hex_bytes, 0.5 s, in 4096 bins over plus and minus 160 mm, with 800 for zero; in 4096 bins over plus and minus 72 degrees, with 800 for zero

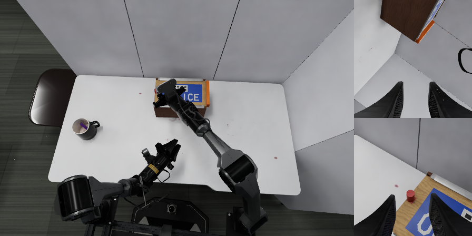R -66 768 442, -48 50 72, 83 1 56, 34. L -5 814 212, 62 19 76, -33 -82 47, 26. Camera 996, 0 93 38, 100 0 0

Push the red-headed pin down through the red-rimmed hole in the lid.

8048057FD7FC8037FFA4AAC3A2C8C98A98DD9F6AE1
